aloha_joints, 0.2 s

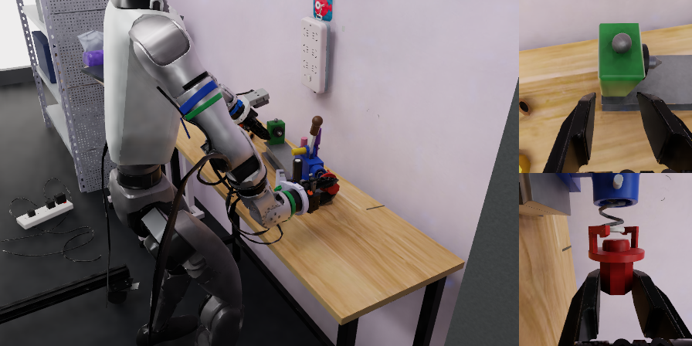R joints -34 -26 88 51 -4 11 -63, 333 -121 83, 96 27 -3, 3 1 100, 26. L joints -9 32 -15 2 -44 33 15, 295 209 71, 72 1 -70, 1 -100 0, 38. Camera -87 -875 585, 28 83 -48, 95 -32 0
[-0.154, 0.552, -0.260, 0.029, -0.773, 0.572, 0.270, 0.48, -0.585, -0.445, 1.532, 0.894, -0.077, 0.184, -1.095, 0.32]

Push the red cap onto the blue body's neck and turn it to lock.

[-0.183, 0.536, -0.274, 0.090, -0.753, 0.547, 0.250, 0.48, -0.586, -0.433, 1.532, 0.892, -0.076, 0.192, -1.090, 0.00]
